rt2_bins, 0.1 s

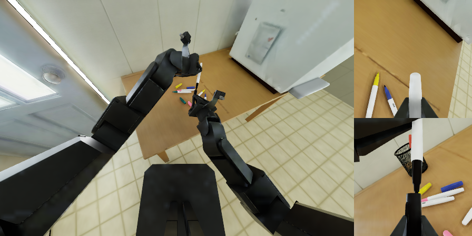R 519 -61 132, 97 22 -10, 15 -88 -46, 11. L 619 -75 199, 46 -75 -48, -53 -66 53, 9. Base. Camera 220 25 470, 50 -1 -87, -1 -100 0

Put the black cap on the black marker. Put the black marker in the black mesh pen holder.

0 130 128 129 129 129 128 250 128 128 128 128 128 128 255 128 128 128
